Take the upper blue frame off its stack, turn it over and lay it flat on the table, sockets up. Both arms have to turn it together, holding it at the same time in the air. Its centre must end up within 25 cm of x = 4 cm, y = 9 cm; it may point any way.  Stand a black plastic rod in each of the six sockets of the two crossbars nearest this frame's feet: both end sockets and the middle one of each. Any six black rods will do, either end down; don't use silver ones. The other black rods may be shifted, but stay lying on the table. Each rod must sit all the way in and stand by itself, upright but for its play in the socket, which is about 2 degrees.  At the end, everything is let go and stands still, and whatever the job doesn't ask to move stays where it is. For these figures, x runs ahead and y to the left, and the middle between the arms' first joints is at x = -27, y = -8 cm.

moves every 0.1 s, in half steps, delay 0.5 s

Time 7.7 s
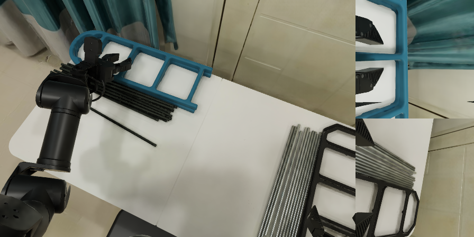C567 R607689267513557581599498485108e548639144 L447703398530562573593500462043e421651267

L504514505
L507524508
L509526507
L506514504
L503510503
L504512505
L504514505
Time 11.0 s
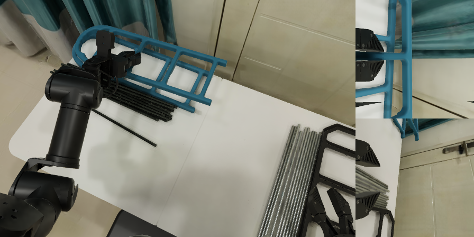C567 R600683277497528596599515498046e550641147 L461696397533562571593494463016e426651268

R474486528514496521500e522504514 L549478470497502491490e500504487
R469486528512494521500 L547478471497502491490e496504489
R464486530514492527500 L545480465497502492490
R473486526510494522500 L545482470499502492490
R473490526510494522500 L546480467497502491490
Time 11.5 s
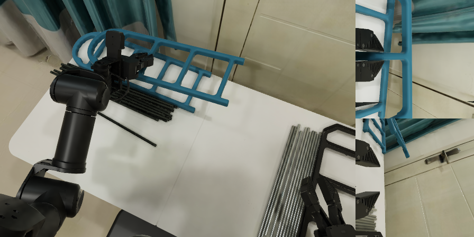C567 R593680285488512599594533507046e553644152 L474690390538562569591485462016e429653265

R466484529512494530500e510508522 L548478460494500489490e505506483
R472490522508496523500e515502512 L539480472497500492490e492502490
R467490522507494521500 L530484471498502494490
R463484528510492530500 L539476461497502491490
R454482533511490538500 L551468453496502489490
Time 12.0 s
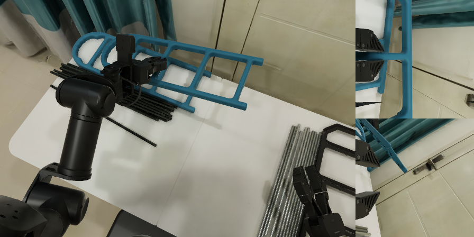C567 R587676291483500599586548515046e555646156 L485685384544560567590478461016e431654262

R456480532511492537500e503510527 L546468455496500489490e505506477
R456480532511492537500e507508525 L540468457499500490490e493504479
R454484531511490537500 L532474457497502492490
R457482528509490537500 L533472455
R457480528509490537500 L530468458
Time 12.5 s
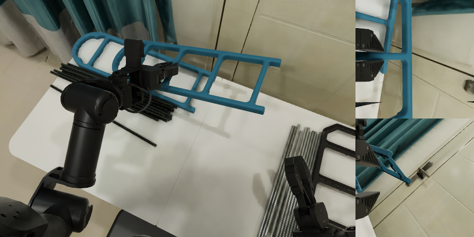C567 R579673297480486597571566524046e556648161 L495681375548560564587470462016e434655259

R459480527509490537500e502506525 L526468459e494504483
R461480528507490538500e509506525 L526468459e485502486
R459482527506490536500 L519474462
R460480526506490536500 L519472462
R462478526507490538500e500506525 L519470464
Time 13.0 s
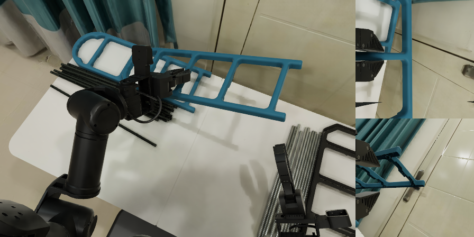C567 R568668304480469593541584536046e554651168 L506673363553558562585463462016e437657253

R466478524507490538500e507504525 L516470467e487502494
R464480525506488536500 L513472470e476500498
R466476524504488537500 L506480475
R473474526505490539500 L508478474
R477474525505490539500e509502526 L509476476
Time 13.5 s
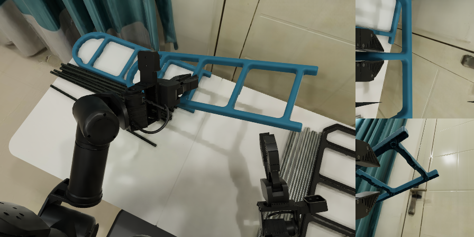C567 R559662311486457589507590544046e552652174 L511666354553558562585463462016e438658249

R479474524504488537500e517500526 L506476481e478500503
R476474523505486534500 L505478483e465498510
R481474524504488537500 L503486484
R485474524502488537500 L507486483
R489472523504488537500e517500524 L506484487e478498510
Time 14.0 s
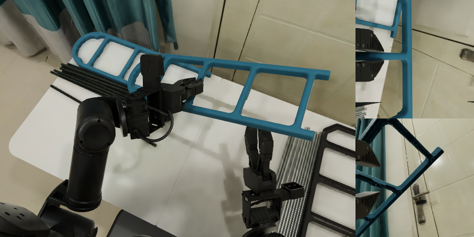C567 R552657316493450586477585547046e551654180 L513661348553558562585463462016e437658248

R493474522504490537500e524498526 L506484492e465496516
R486476522504486535500 L502492495
R488476519504486537500 L507492495
R495484510501494521500 L504492499e472494516
R494488508501494521500e521496512 L504492499e458492521
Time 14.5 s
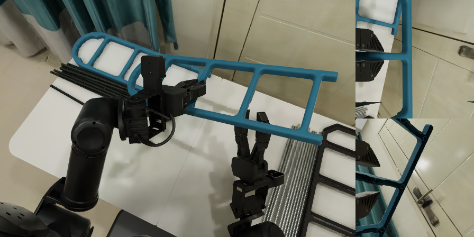C567 R548650322503446584442568545046e551654186 L514656343553558562585462462016e434657249

R499488509503492527500e529496515 L500498500
R489486510502490518500 L503498497
R493488509501494508500 L502496499e473492514
R496488508 Le465490516
R497486510e527494512
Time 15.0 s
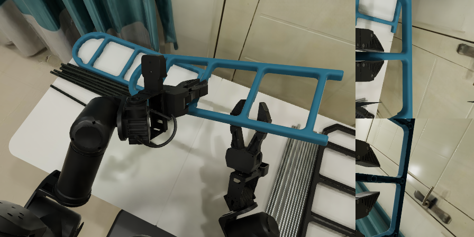C567 R547645326510446584423549541046e552654190 L515654342554557562584462462016e429657252

R499486509e532494512 L503500497
R494486508
R495492504 Le484494508
Le484494508
hold
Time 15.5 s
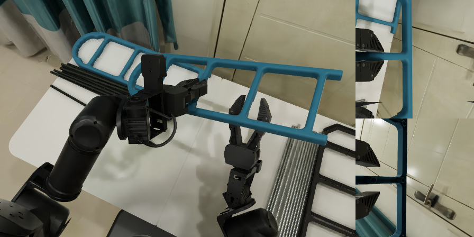C567 R547643328514447584416538538046e555654192 L515654342553558562585462463016e422655256

hold
hold
hold
R500498500500500500460
R500498500500500500460
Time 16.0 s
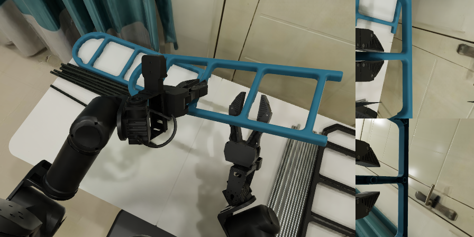C567 R546641329514447584415538538046e559653194 L515654342553558562585462462016e420654257

R500500500500500500464
R500502500500500500484e510498505
R500502500500500500485e510498505
R501502502500500500485
R502502499500500500485
R501480504497500491490 L505490502499500490490
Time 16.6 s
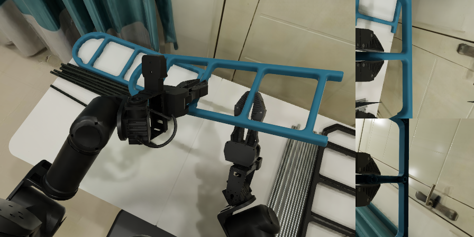C567 R546641329514447584415538538017e559653194 L515654342553558562585462462016e420654257

R499460511495500480490 L508480506495498480490
R498444513492498471490 L513476506492498471490
R497436516490498465490 L517476505490498465490e491502480
R499456509493498475490 L513484502491500475490e486498490
R496458508493498473490 L513484502491500474490
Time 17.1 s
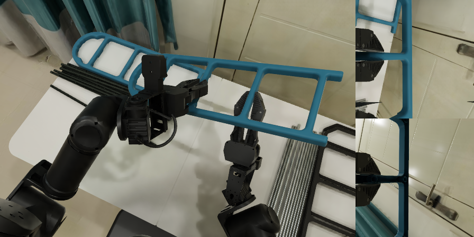C567 R546640330513447584416539538016e561652194 L515653342554557562584461462016e420654257

R492446513490498465490 L518480504490498465490
R488438515488498460490 L520476504488498460490
R486444515489500462490 L518478502488498460490e495502479
R482448515489498462490 L520480502488500460490e488500483
R482454515489498462490 L522484501489500462490
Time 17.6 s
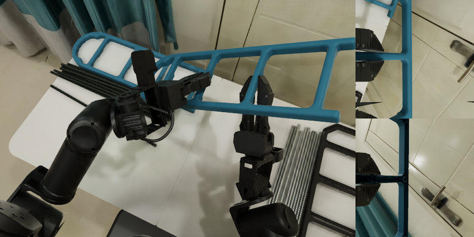C567 R545627333500451587427559533016e568650192 L518648344565547560574441467016e419655253

R481460513488500460490 L521486499489500462490
R477466512488500460490 L520488497488498460490e502502480
R475472513489500462490 L520490495486498460490e495500487
R475476513489500462490e518482534 L520492495487500462490
R474482511488500460490e517482536 L521494493489500462490
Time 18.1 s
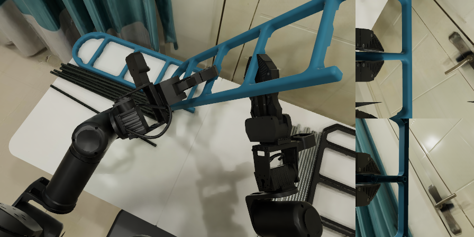C567 R541612337484462591451583525016e577647195 L523642345577528557549417474016e420656248

R474486509487500462490 L521494493488500460490
R472492510487500462490 L520498491486500460490e501500496
R471496508487498462490 L518496490486500460490e492498503
R468504507487498462490 L517500488489500462490
R468506507488500460490 L518498490489500462490
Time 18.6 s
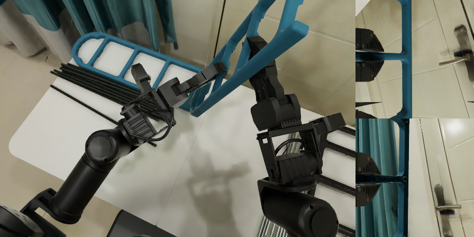C567 R535603340473480594483597516016e584642203 L528638345583506556518403484016e422657243

R468514505488500460490 L515502488487498462490e516502497
R465518504486498460490 L513504487487498462490e510502503
R468524505487498462490e494482542 L514506487489498462490
R467526503489498462490e489484542 L513506487489498462490
R468534500487500462490 L510508486487498462490e518502504
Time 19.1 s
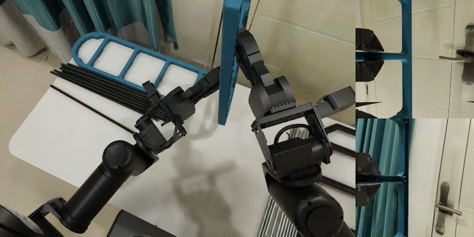C567 R527602342469500595517598505016e588635213 L532638343581483557483402495016e426658240

R466538499486498460490 L507508485486498460490e513500513
R466544499486498460490 L507512485489498462490
R467550497488498460490 L507514483489498462490
R466556495488498460490 L503516484489496462490
R468558494487496462490 L502518482487496462490e521500518
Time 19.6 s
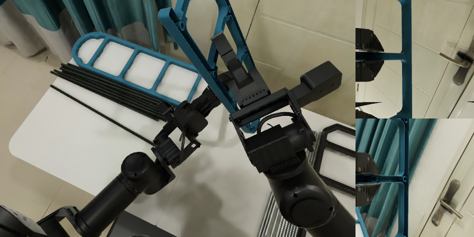C567 R519607342472521593549587495016e587630224 L535639339570464561450413505016e432658238

R482536498492498477490 L502510489492498477490e500500530
R488530496493500481490e484500514 L503508490497500484490
R485536494493498479490 L500508487495500480490
R485538494493498479490 L498512488493498481490
R488530496494498483490 L499508492494498483490e503498527
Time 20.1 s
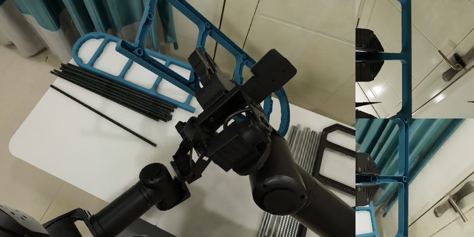C567 R509618340480540589576564488016e584625234 L536643335553449568423437512016e438658238

R495520498496500489490 L501504496499500490490e492498537
R498514501497500492490 L502502495500500494490
R497516497497500492490 L501504496499500492490
R497518497497500491490 L500504494497500492490e498498524
R495516498497500492490 L499502496497500492490e492496532
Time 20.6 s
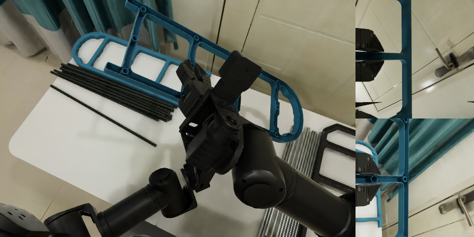C567 R505627339486549586587548487016e580623239 L535646333542445572413452514016e440658242

R496514499497500492490 L501502496500500494490
R497516497497500492490e501486510 L501502496500498494490
R497514499498500494490e506484511 L501502496498498494490
R500508500 Le496496520
R502504499 Le493496523
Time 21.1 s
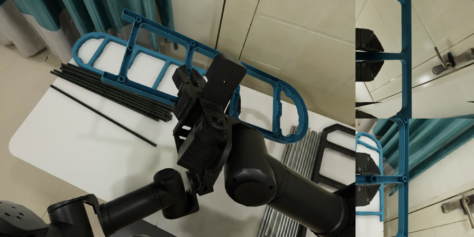C567 R503630338489551585590542486016e579622241 L535647332538444574410459515016e440658247

L503496497
L501496497
hold
hold
L501498497502502499520
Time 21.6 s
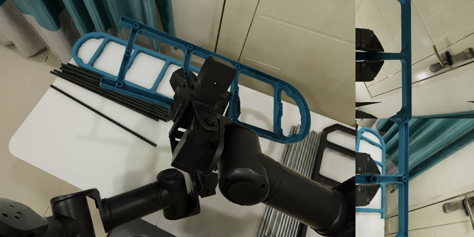C567 R502633337491553584592538486016e579620243 L535648331534444575408463514016e440657250

L501498497502502499520
L500500500502500499518
L500504500500500500508
L502504499
hold
L501504497
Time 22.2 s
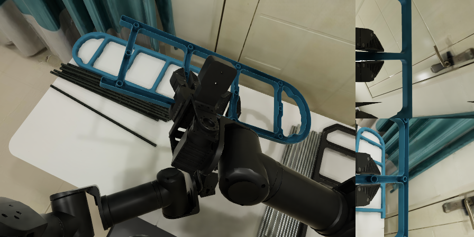C567 R503633337492553584592538486016e579620243 L535647331535443574408463514022e439657252

L501504497
L497516499
L493528498
L472542505
L455548511e471496525
L458542513e471494527
Re508486506 L460532512508504516500
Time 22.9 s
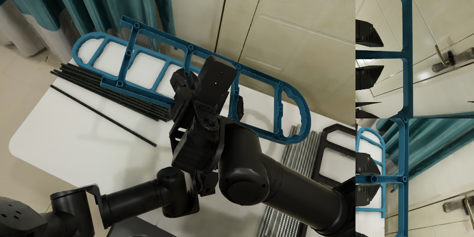C567 R503633337492553584592538485016e579620242 L535647331535442574408463514035e439657253

Re508484506 L450530513514506527500
L450530515510504524500
R506506494499494498490 L453526510510506524500
R517512488501492496490 L446524510514508529500
R519510489501494496490 L451524513510504522500
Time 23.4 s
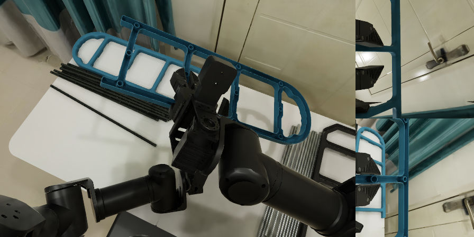C567 R503633337492553584591538485016e579620242 L527655333536442573409462514035e434656257

R526520476502488493490 L459518510508506518500
R536532464501482491490 L458518508510508522500
R546538463501484491490 L450524513511506526500
R539540461501484491490 L453520510512508523500
R536548456501482489490 L450520513513510525500
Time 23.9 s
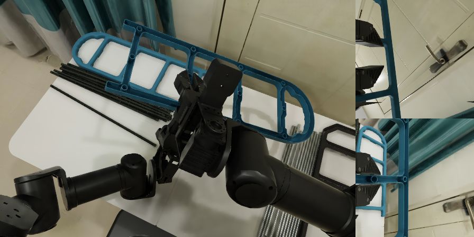C567 R505634336490553584592536488016e584618240 L514661337552444565420441513035e418652262

R530544458501484491490 L455518516512508523500
R524546458501484491490 L456516513512510523500e465476510
R518554454501482491490 L451518513514512527500e464472512
R514550461499486492490e521506450 L449518518510506522500
R510552461499486492490e514510455 L453518516512510521500
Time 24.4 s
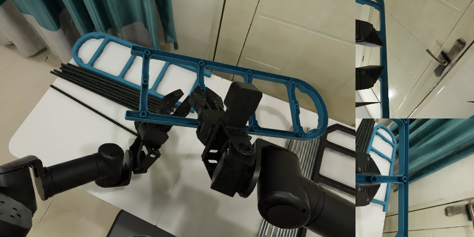C567 R514641329482552583595530502016e596616229 L503664340566449555434426511035e407646266

R500554458502482493490 L451516513514514527500
R503548465500488494490 L454512520512508523500
R496552465499488492490 L458514514512510521500
R489556463501482491490 L453518512513514525500
R493550468498486494490 L458510519512508521500
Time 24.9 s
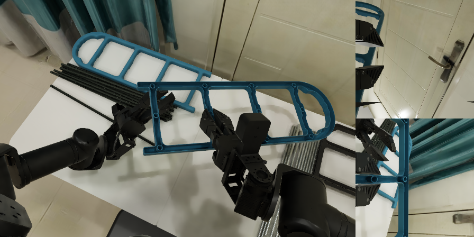C567 R519653319474552581596522516016e604615216 L493668343580458543451413507035e398639271

R495550472498488494490 L459508516512510521500
R488554470502484493490 L455516509514516527500
R484570465501482491490 L436514524517516532500
R484568467501484491490 L442512522517518532500
R482564472499484492490e489524487 L444512522517518532500
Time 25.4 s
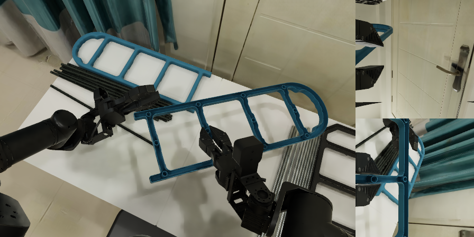C567 R518665311466552578594516530016e606616209 L482671346591472530470405500035e393631277

R478562474499484492490e486524490 L445510523517518530500
R483558481500486494490 L448510522517518530500
R483556481500484494490 L450508521517518530500
R484554484502486493490 L452506521517520530500
R485552486502486493490 L452506521517520530500
